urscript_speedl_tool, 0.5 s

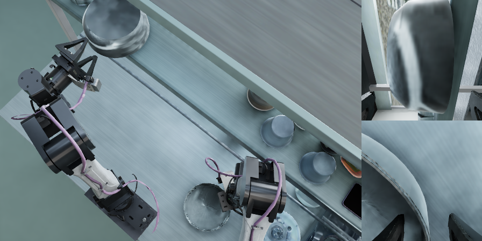R 174 1270 100, -10 99 -3, 96 10 26, 41. L -258 844 478, 64 -1 76, 2 100 0, 90. Camera 1305, 0 95 31, 100 0 0

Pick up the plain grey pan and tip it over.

speedl(in_tool([0.002, -0.008, -0.012, 0.00, 0.00, 0.00]), a=5) # right
rq_move(255) # right
speedl(in_tool([-0.002, -0.001, -0.012, 0.00, -0.01, -0.01]), a=5) # left
rq_move(0) # left
